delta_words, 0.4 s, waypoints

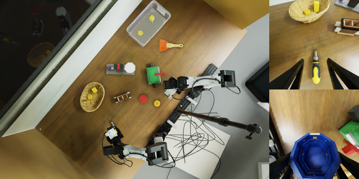R 281 1342 102, -2 100 0, -78 -2 62, 74. L -157 1320 -205, -35 72 60, 86 0 50, 54. Camera 1424, 0 100 6, 100 0 0

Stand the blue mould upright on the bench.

R right 5 near 7 tipnear 18 ccw 3 tipleft 13 close 40 L right 0 tipaway 0 open 1
